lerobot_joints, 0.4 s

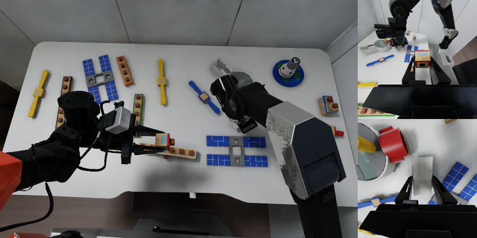R joints 25 141 -106 47 -25 86, 419 -179 30, 21 -36 -91, -85 -53 1, 44. L joints -19 102 -36 -39 -67 20, 275 72 223, 3 -98 -19, -98 -7 18, 31. Camera 178 23 690, 32 2 -95, 8 -100 0
{"right_j1.pos": 24.8, "right_j2.pos": 141.2, "right_j3.pos": -105.6, "right_j4.pos": 47.3, "right_j5.pos": -24.6, "right_j6.pos": 85.9, "right_grip.pos": 46, "left_j1.pos": -18.8, "left_j2.pos": 102.4, "left_j3.pos": -36.2, "left_j4.pos": -38.6, "left_j5.pos": -67.3, "left_j6.pos": 19.6, "left_grip.pos": 33}

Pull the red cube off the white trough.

{"right_j1.pos": 24.8, "right_j2.pos": 141.3, "right_j3.pos": -105.4, "right_j4.pos": 47.3, "right_j5.pos": -24.6, "right_j6.pos": 86.0, "right_grip.pos": 60, "left_j1.pos": -18.8, "left_j2.pos": 102.4, "left_j3.pos": -36.2, "left_j4.pos": -38.6, "left_j5.pos": -67.3, "left_j6.pos": 19.6, "left_grip.pos": 0}
